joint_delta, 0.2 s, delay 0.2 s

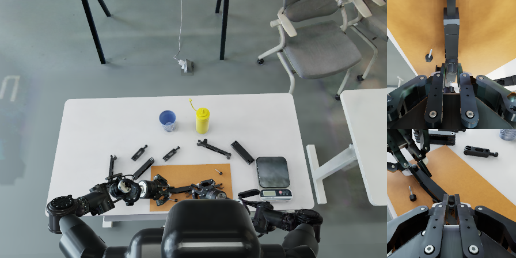R joints 26 -17 10 88 46 -12 15, 291 8 63, 45 65 -61, 82 -57 -1, 12. L joints -41 33 -2 -79 -39 1 23, 282 104 38, 12 -67 -74, 99 17 0, 20. Camera 34 -2 1272, 41 1 -91, 0 -100 -1

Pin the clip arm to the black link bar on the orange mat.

R496510496474494516491488 L501501502500500504500487
